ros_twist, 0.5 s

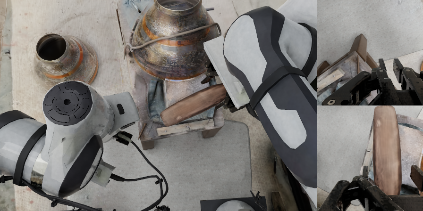R 348 -173 441, -16 39 -90, 93 37 0, 68. L 280 88 373, 0 0 -100, 47 88 0, 19. Camera 176 -30 1096, 23 -2 -97, -7 -100 0

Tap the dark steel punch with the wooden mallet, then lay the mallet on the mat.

right_twist: {linear: {x: 0.002, y: 0.005, z: -0.051}, angular: {x: 0.00, y: 0.00, z: 0.00}}
right_gripper: {position: 0.068}
left_twist: {linear: {x: 0.011, y: -0.042, z: -0.033}, angular: {x: 0.00, y: 0.00, z: 0.00}}
left_gripper: {position: 0.018}
